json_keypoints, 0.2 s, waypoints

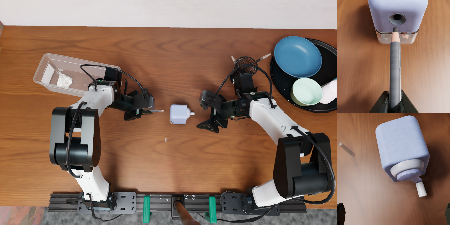R 301 -84 90, 4 73 -68, 96 -22 -19, 86. L 327 114 56, -1 -72 -70, -100 0 2, 7. Camera 32 43 895, 33 0 -94, 1 -100 1
{"right": {"points": [297.0, -171.5, 172.2, 250.9, -72.1, 100.3, 352.0, -95.5, 80.7]}, "left": {"points": [328.7, 200.2, 140.3, 313.2, 114.4, 56.7, 340.7, 114.2, 56.3]}}

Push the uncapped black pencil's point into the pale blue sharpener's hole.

{"right": {"points": [327.0, -178.2, 185.7, 278.1, -78.2, 116.1, 384.5, -82.3, 116.8]}, "left": {"points": [328.6, 200.2, 140.2, 316.9, 114.4, 56.6, 336.9, 114.3, 56.3]}}
